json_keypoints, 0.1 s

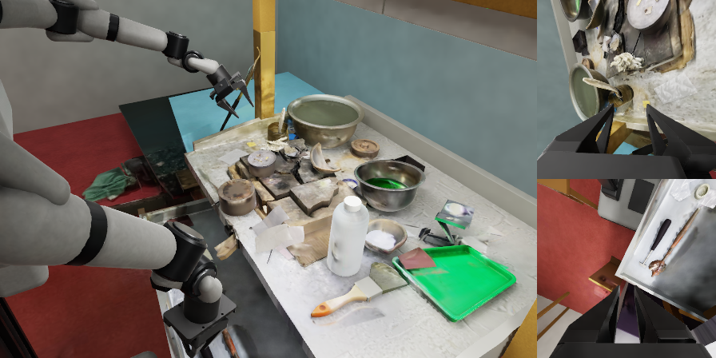R 231 -333 215, -20 -1 -98, 92 34 -19, 22. L 594 227 347, 45 -40 -80, -80 21 -56, 50. Camera 149 -741 839, 39 72 -57, 88 -48 0
{"right": {"points": [254.9, -331.3, 332.9, 211.7, -339.9, 219.3, 250.5, -325.5, 211.3]}, "left": {"points": [539.7, 275.4, 442.3, 565.8, 234.6, 327.0, 622.1, 219.9, 366.4]}}

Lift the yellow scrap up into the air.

{"right": {"points": [255.1, -331.4, 333.0, 211.8, -339.9, 219.4, 250.7, -325.4, 211.4]}, "left": {"points": [537.4, 271.0, 438.9, 563.1, 243.5, 319.4, 617.5, 217.2, 358.9]}}
